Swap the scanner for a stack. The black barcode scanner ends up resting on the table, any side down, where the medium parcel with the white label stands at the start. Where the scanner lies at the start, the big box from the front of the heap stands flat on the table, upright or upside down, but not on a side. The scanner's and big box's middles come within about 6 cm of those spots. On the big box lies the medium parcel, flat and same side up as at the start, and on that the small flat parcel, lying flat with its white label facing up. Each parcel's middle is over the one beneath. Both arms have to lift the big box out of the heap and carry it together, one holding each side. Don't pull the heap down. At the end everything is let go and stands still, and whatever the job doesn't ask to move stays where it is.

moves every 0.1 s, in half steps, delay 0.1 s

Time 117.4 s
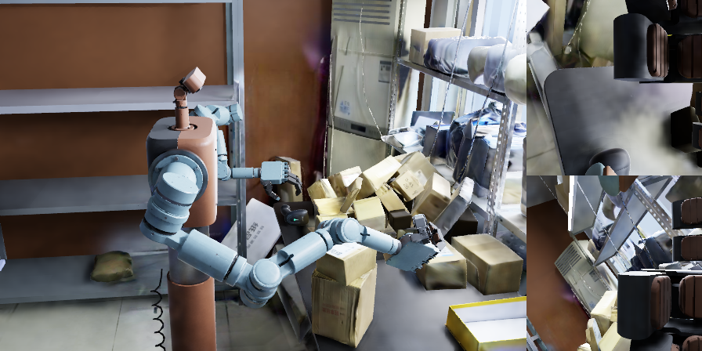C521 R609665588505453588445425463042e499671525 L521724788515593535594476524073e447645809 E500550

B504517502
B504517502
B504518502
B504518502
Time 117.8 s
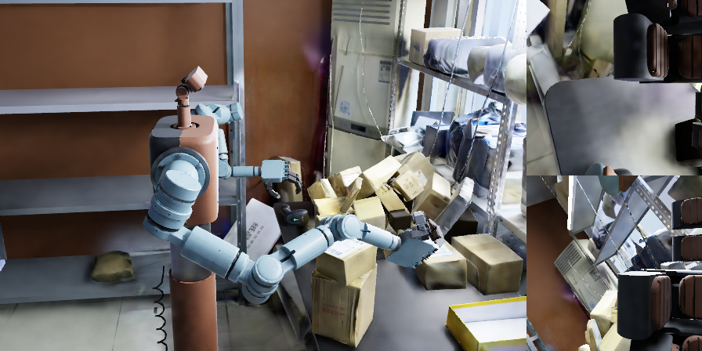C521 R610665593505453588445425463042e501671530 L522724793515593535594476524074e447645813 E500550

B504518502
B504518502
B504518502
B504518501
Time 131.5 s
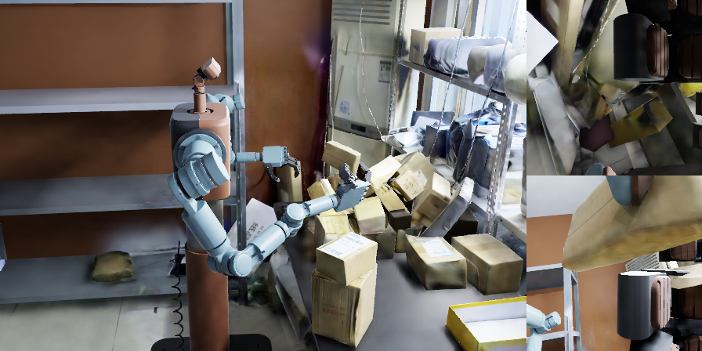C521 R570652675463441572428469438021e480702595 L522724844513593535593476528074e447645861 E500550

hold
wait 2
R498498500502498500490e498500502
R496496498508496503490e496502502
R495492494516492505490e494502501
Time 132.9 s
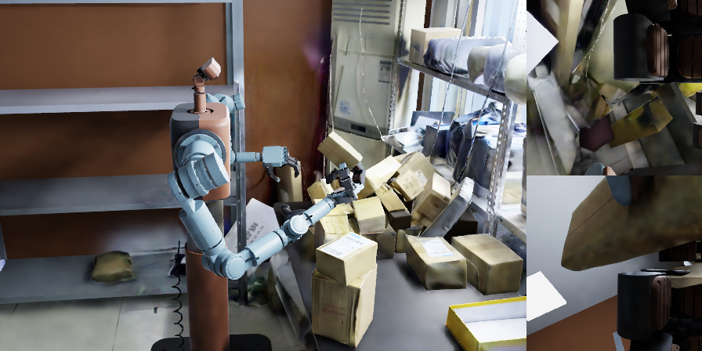C521 R565645663468406513457502410021e474704596 L522724844513593535593476528074e447645861 E500550

R490496431556468521490e478508504
R492500425558466521490e476506502
R493506421560464521490e478506502
R489512417561462519490e476506504
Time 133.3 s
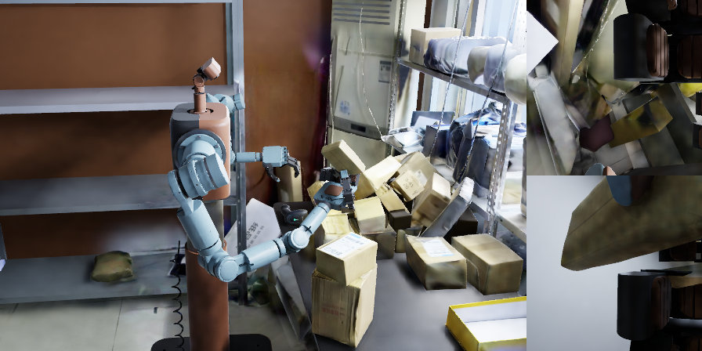C521 R563644648489408463479539410021e469705596 L522724844513593535593476528074e447645861 E500550

R487516415559462517490e474506504
R487520415557464515490e474506504
R483524416555462511490e476504502
R479528420553462509490e476504502
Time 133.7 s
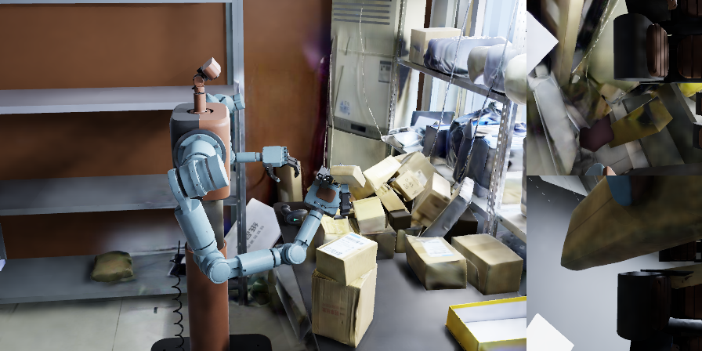C521 R561648629518435427496574433021e463707597 L522724844513593535593476528074e447645861 E500550

R477528422550464506490e476504504
R472528425548468502490e478502504
R468528431544470500490e478502504
R467528439538470497490e480502502
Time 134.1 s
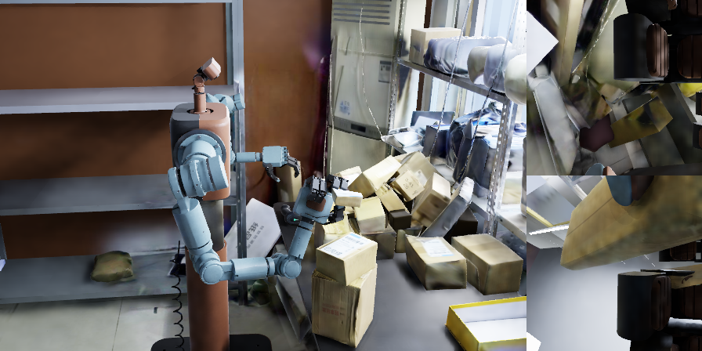C521 R555654612544467417508594467021e458708597 L522724844513593535593476528074e447645861 E500550

R465524443535474495490e482502502
R464522451529478492490e484500503
R468520457525482492490e488500503
R471516463521484494490e488500503
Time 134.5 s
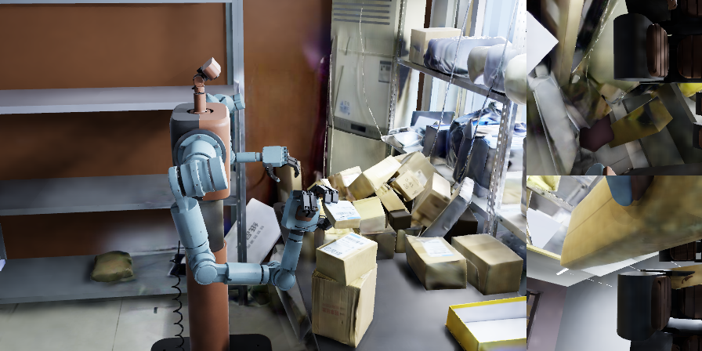C521 R548659601561485422516599494021e455708597 L522724844513593535593476528074e447645861 E500550

R474512472517488493490e488500503
R482508478510494495490e492500501
R489504487506498499490e494500499
R495502494e496500500
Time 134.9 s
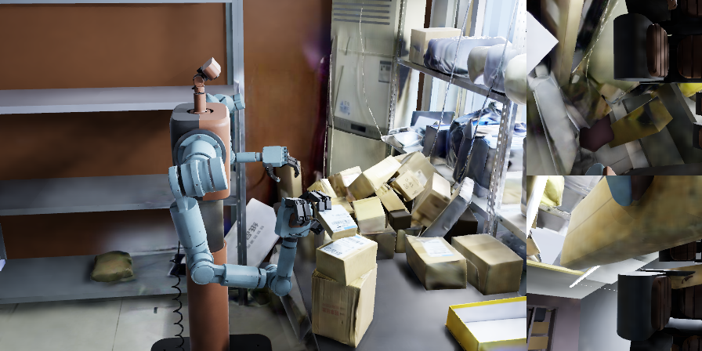C521 R544662596567491426519598505021e453708598 L522724844513593535593476528074e447645861 E500550

hold
hold
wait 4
R504508496
R509516493
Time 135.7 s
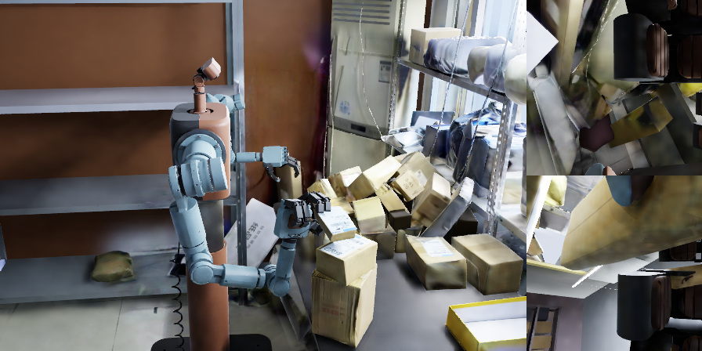C521 R543663595567492426519598507021e452708598 L522724844513593535593476528074e447645861 E500550

R509516493
R504510496
R504510496
R506512495
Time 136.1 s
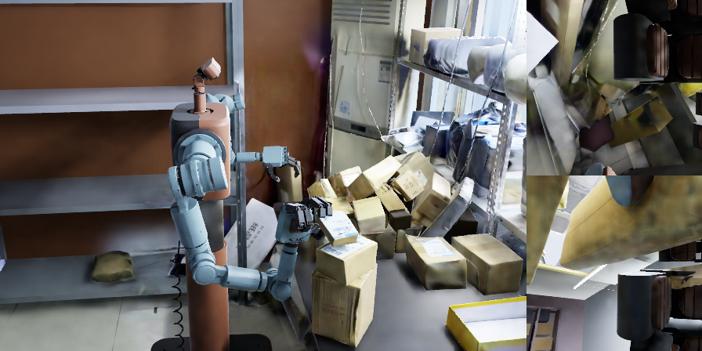C521 R544666595567492426519598507021e454708597 L522724844513593535593476528074e447645861 E500550

R506512497
R506510497498498498490
R504506496
R502506498
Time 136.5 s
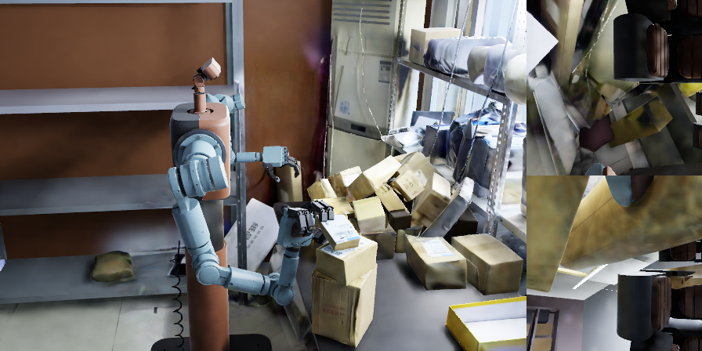C521 R546668594567491427520598506021e457708596 L523724844513593535593476528074e447645861 E500550

R502508498
R502508498
R502508498
R502506498
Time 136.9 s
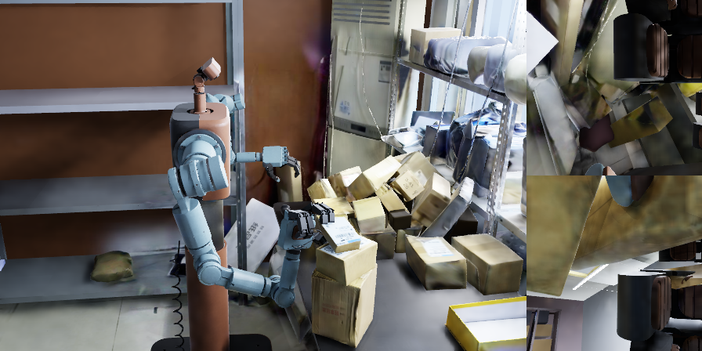C521 R546670593568491427520598506021e458708596 L523724844513593535593476528074e447645861 E500550

R502504498
R500504498
R500506500
R502506500
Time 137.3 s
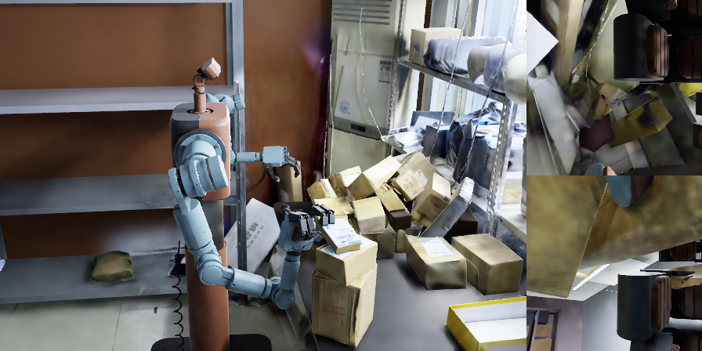C521 R546671593568491427520598506021e459708596 L523724844513593535593476528074e447645861 E500550

R502504500
R500504500
hold
R500502498
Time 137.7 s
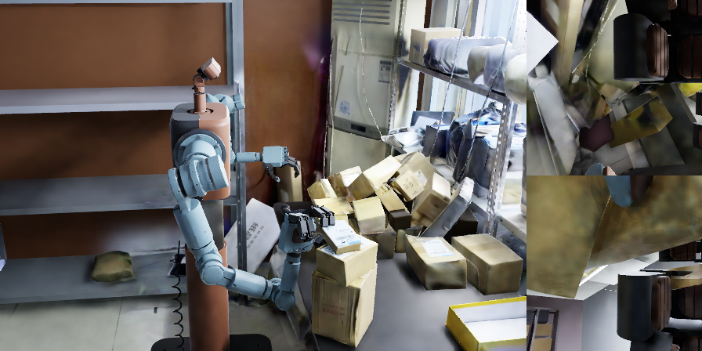C521 R546672593567491427520598506021e460708596 L523724844513593535593476528074e447645861 E500550

R500504498
R502504500
R502504500
R500504500
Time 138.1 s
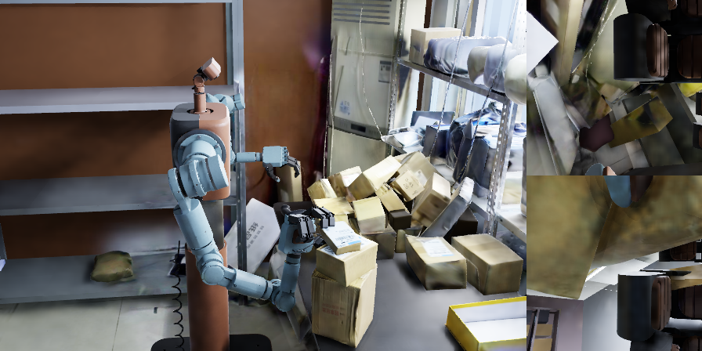C521 R546673593567491427520598506021e460708596 L523724844513593535593476528074e447645861 E500550

R500504498
R502504498
R502504500
hold
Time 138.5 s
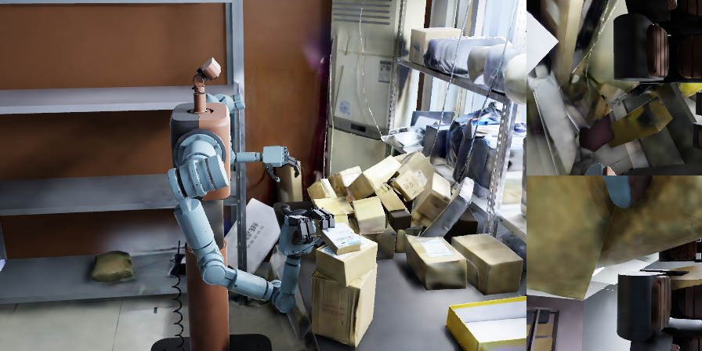C521 R546674593567491427520598506021e461708596 L523724844513593535593476528074e447645861 E500550

hold
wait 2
R498502500500500500518
R498502502502502502518
R500502502502502502522
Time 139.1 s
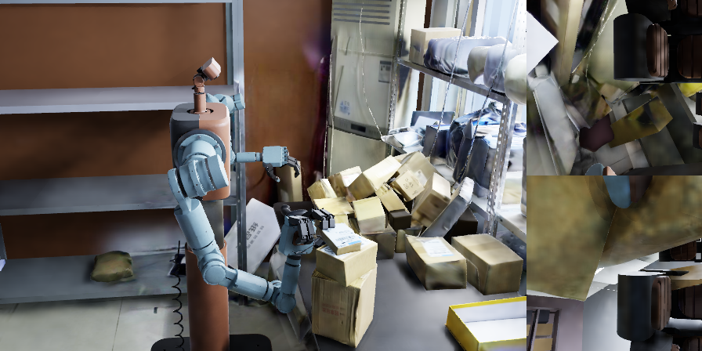C521 R546674593567491427520598506026e461708596 L523724844513593535593476528074e447645861 E500550

R498502502500500500510
R498502502500500500513
R498504502500500500510
R498504504500500500513
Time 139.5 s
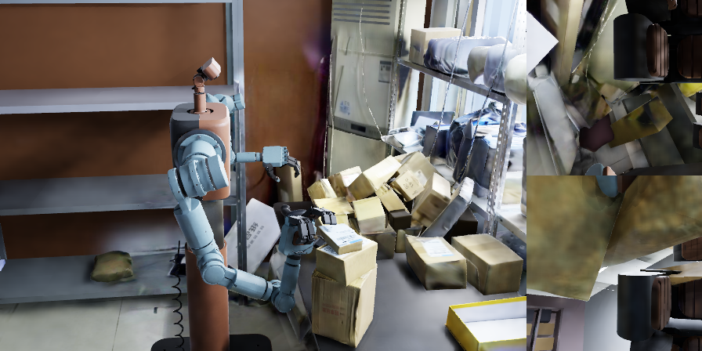C521 R546675593567492426519598507045e461708597 L523724844513593535593476528074e447645861 E500550

R498502506500500500510
R495500514500500500507
R490500523
R492502521
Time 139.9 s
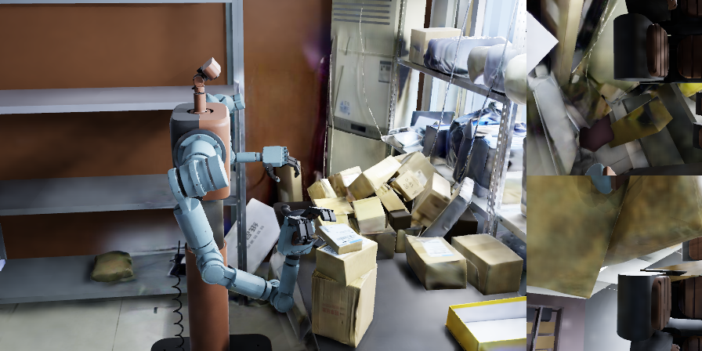C521 R545675595567492426519598507057e460708598 L523724844513593535593476528074e447645861 E500550

R492502519
R490500523
R490500525
R494500518
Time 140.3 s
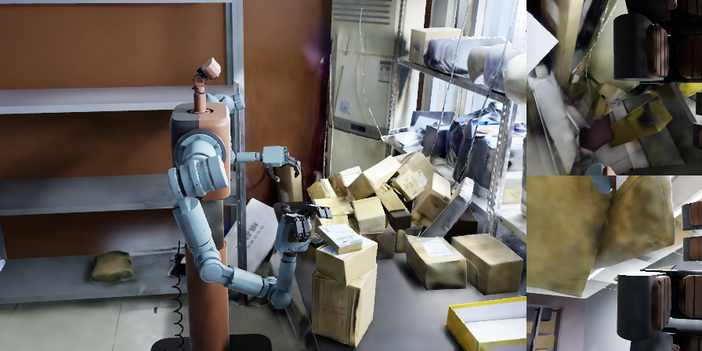C521 R543676599567492426519598507058e458708600 L523724844513593535593476528074e447645861 E500550

R494500518500500500505
R492500523500500500505
R490500527
R492500519
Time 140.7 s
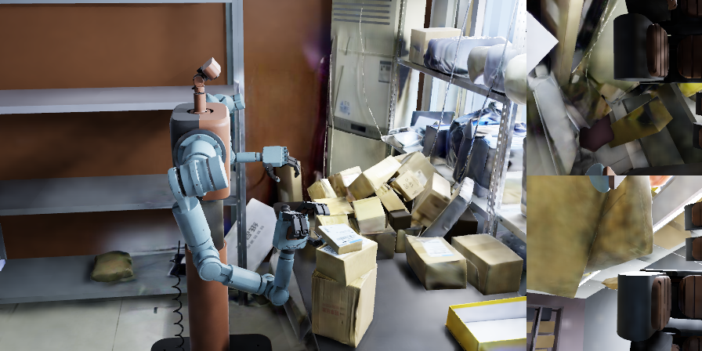C521 R542676604567492426519598507062e457708603 L523724844513593535593476528074e447645861 E500550

R494498518500500500512
R494494524500500500512
R492494527500500500505
R492496527
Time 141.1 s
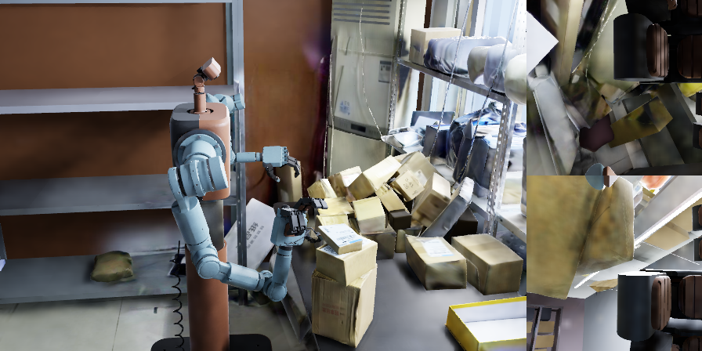C521 R541675609566492426519598507072e456708605 L523724844513593535593476528074e447645861 E500550

R497498516
R497496516500498500519
R494494522500500500519
R494492524502500500507
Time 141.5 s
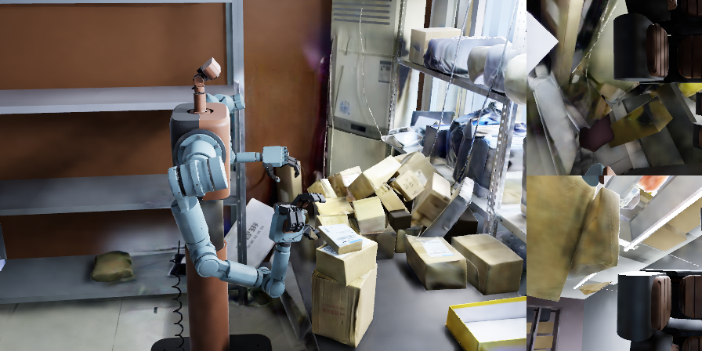C521 R539674613567492426519598506086e455707607 L523724844513593535593476528074e447645861 E500550

R496494522
R494494518
R497494516
R497496512
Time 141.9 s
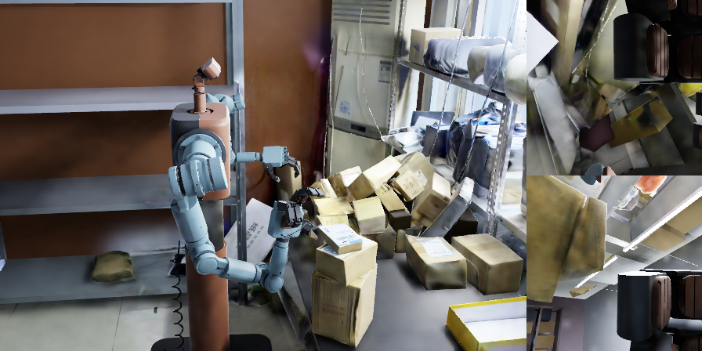C521 R539673618567493426519598507090e454707610 L523724844513593535593476528074e447645861 E500550

R497496512500500500519
R497496512500500500519
R497496512500500500508
R497496510
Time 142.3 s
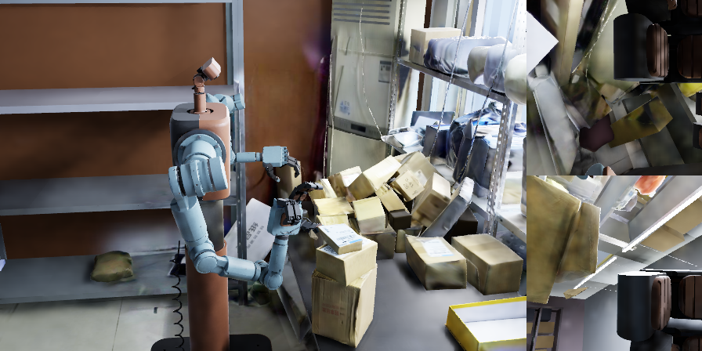C521 R538672620567493426519598507107e453707611 L523724844513593535593476528074e447645861 E500550

R497498510
R497498510
R497498508e503500492
R498498506e505500490
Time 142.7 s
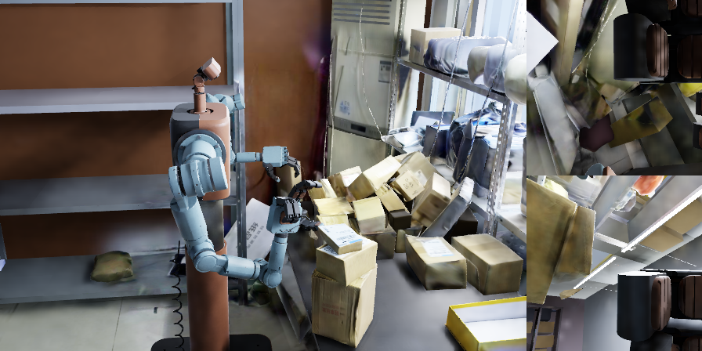C521 R538671622567493426519598507108e453706612 L523724844513593535593476528074e447645861 E500550

R499498508
R499498506
R498498506
R498498506
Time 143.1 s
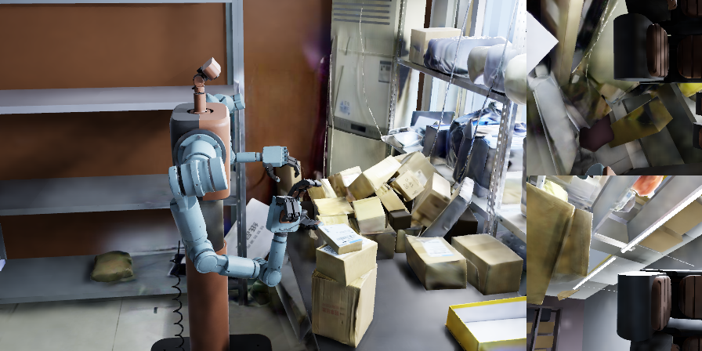C521 R537671623567493426519598507108e453707611 L523724844513593535593476528074e447645861 E500550

R500498504
R500498504
R498498504
R498498504
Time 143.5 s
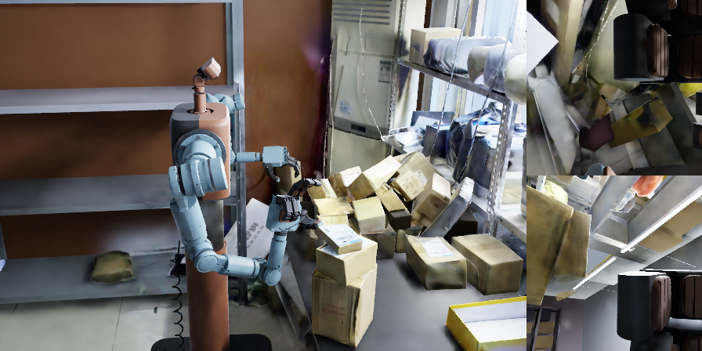C521 R537671624567493426519598507108e453706612 L523724844513593535593476528074e447645861 E500550

R498498506
R499498506
R500498504e505500490
R498498504e505500488
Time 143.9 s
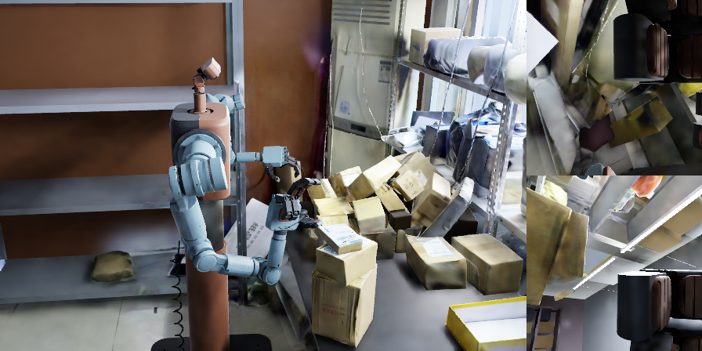C521 R537671625567493426519598507108e453706612 L523724844513593535593476528074e447645861 E500550

R498498504
hold
hold
hold
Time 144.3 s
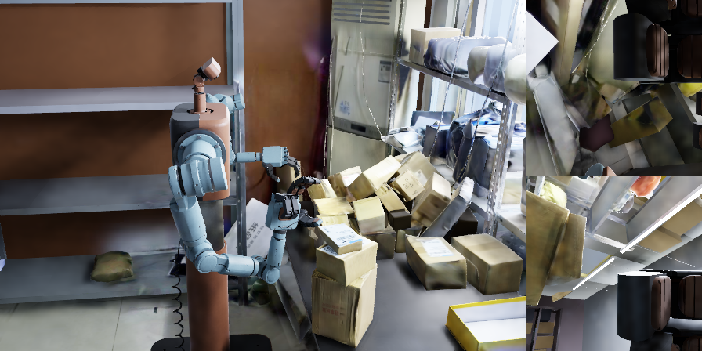C521 R537670626567493426519598507108e453706611 L523724844513593535593476528074e447645861 E500550

hold
hold
hold
hold
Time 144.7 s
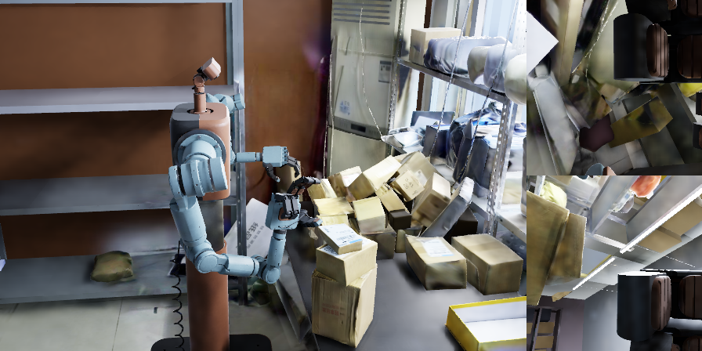C521 R537670626567493426519598507108e453706611 L523724844513593535593476528074e447645861 E500550

hold
hold
hold
hold
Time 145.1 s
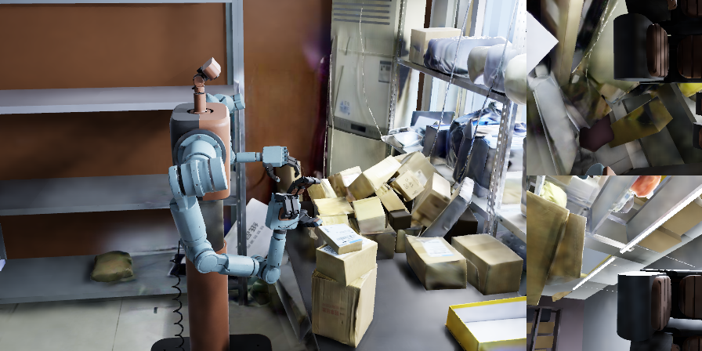C521 R537670626567493426519598507108e453706611 L523724844513593535593476528074e447645861 E500550

hold
hold
hold
hold
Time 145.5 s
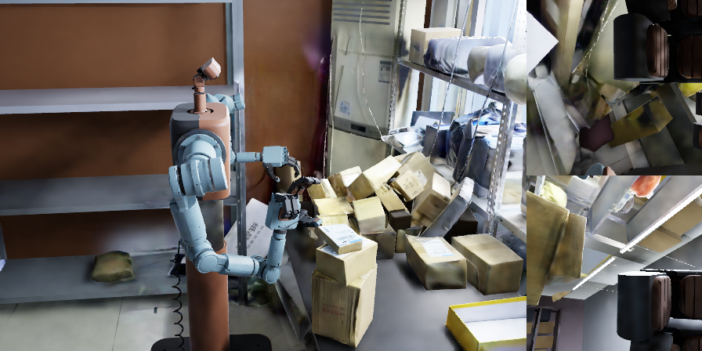C521 R537670626567493426519598507108e453706611 L523724844513593535593476528074e447645861 E500550

done
